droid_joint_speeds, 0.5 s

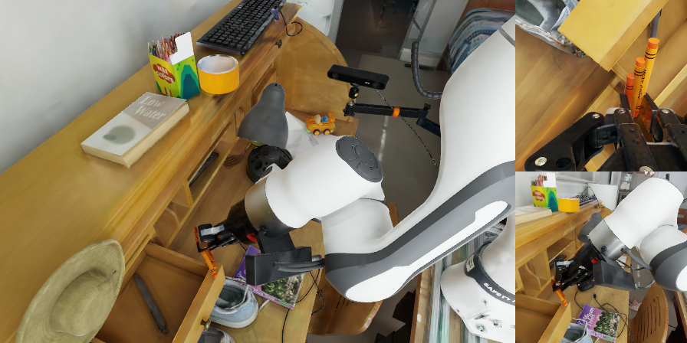R joints 56 7 -31 -148 0 196 66, 548 242 275, 61 24 -75, 45 68 58, 17. Camera 341 440 776, 30 -61 -74, -90 -44 0

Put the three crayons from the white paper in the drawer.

[-0.02, 0.23, 0.14, 0.37, 0.02, -0.24, 0.04, 1.00]
